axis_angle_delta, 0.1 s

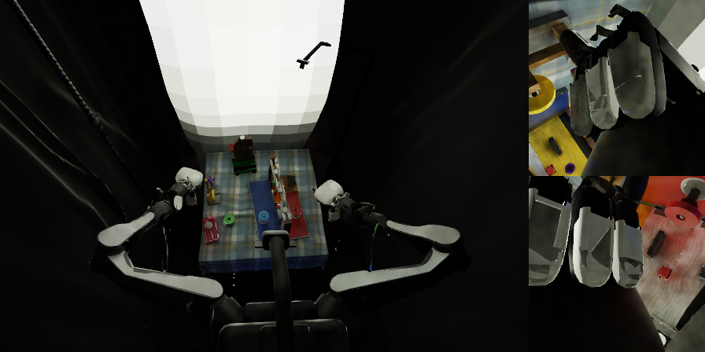R 372 -228 84, -13 31 -94, -92 -39 0, 68, tips 39 122 72, 43 30 86, 26 79 3, 39 82 -12, 57 74 -22. L 456 296 69, -8 -25 -96, 99 -16 -5, 57, tips 20 -114 83, 23 -35 89, 19 -76 14, 35 -76 4, 52 -75 -7. Camera -126 46 1162, 52 -3 -85, -4 -100 1

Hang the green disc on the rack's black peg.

right gripper: 7.4; thumb: 0.0 0.0 0.0; index: 0.0 0.1 0.0; little: 0.0 0.0 0.0
left position: -2.3 -0.1 1.0; rotation: -0.98 0.04 -0.20 1.5; gripper: 6.3; thumb: 0.0 0.1 0.0; index: 0.0 -0.1 0.0
